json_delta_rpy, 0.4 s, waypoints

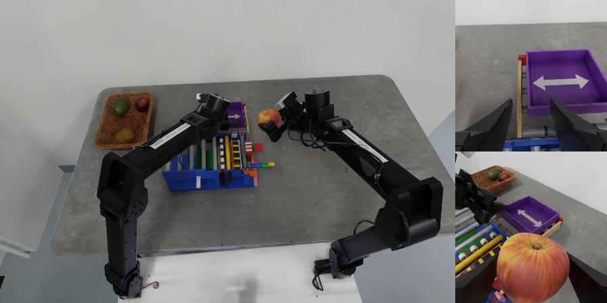R 410 -145 234, 62 59 -52, 69 -73 -1, 74. L 480 37 177, 76 -4 -65, -6 -100 -1, 41. Camera -134 23 865, 57 -4 -82, -8 -100 -1

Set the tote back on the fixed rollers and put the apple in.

{"right": {"rotation": {"roll": -0.1, "pitch": 0.0, "yaw": -0.1}, "grip": 0.38}, "left": {"position": {"x": 3.0, "y": 2.4, "z": 3.7}, "rotation": {"roll": -0.2, "pitch": -1.3, "yaw": 1.5}}}
